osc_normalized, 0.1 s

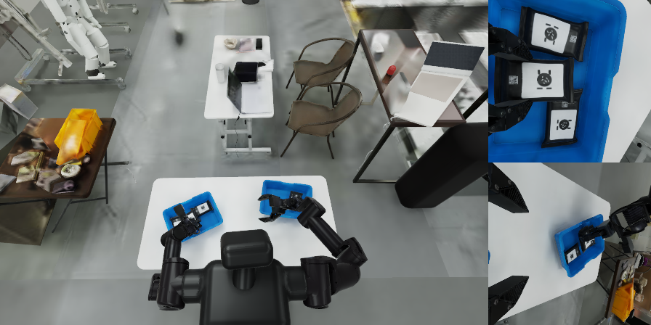R 430 -71 236, 13 76 -63, 98 0 20, 96. L 424 316 52, 38 7 -92, 50 -86 14, 58. Camera -114 -18 1574, 54 1 -84, -1 -100 -2

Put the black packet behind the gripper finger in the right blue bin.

[0.000, 0.000, 0.000, 0.000, 0.000, 0.000, -0.87, -0.013, -0.079, 0.143, 0.017, -0.008, -0.127, 0.18]
